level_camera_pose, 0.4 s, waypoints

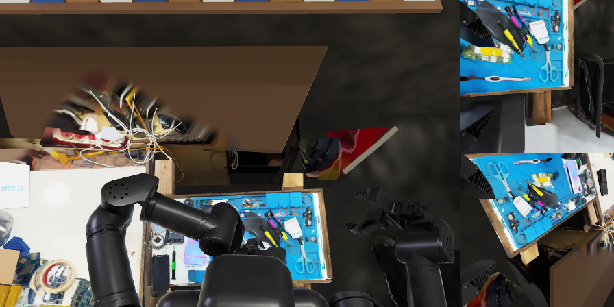R 387 1133 303, -58 77 27, 42 0 91, 94. L 113 1183 135, 42 91 0, -1 0 -100, 94. Camera 1289, 1 91 41, 100 -1 0
R597783326442577527542500591094 L528796284542591500499500400094

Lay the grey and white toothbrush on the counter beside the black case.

L529798283542591499499499400086
